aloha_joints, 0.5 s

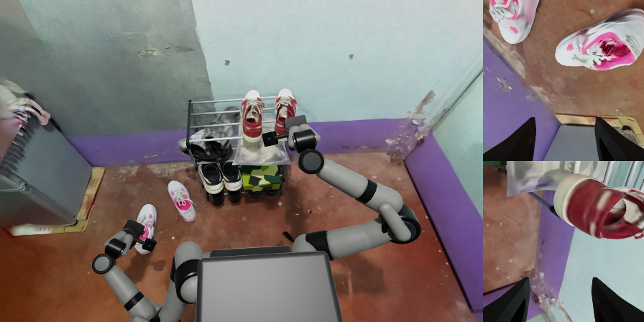R joints 32 123 108 -131 24 49 -90, 424 -187 730, 57 -12 -82, 82 14 55, 45. L joints 40 29 71 -123 -39 -69 -70, 265 463 349, 51 6 -86, -74 53 -41, 44. Camera -129 15 1448, 54 -1 -84, -6 -100 -2
[0.695, 0.511, 1.241, -2.151, -0.676, -1.202, -1.226, 0.49, 0.567, 2.142, 1.880, -2.288, 0.424, 0.862, -1.570, 0.50]

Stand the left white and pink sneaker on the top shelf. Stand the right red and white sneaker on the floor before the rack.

[0.657, 0.433, 1.163, -2.021, -0.833, -1.118, -1.186, 0.51, 0.482, 2.293, 1.767, -2.177, 0.565, 0.997, -1.487, 0.51]
